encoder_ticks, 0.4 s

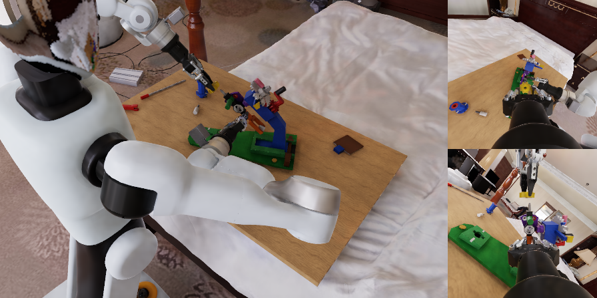R joints 5 47 -79 120 41 -25 64, 527 -18 246, 94 32 -12, 31 -62 72, 20. L joints -90 -45 126 -117 -128 22 8, 474 77 341, 36 -58 -73, -67 -71 23, 38. Camera -198 -616 1003, 52 49 -70, 69 -72 0
2106,2584,1148,3411,2514,1762,2779,20,1020,1532,3478,722,594,2301,2142,38

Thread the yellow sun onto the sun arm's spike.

2106,2584,1148,3411,2514,1762,2779,0,1034,1526,3474,735,594,2278,2151,0
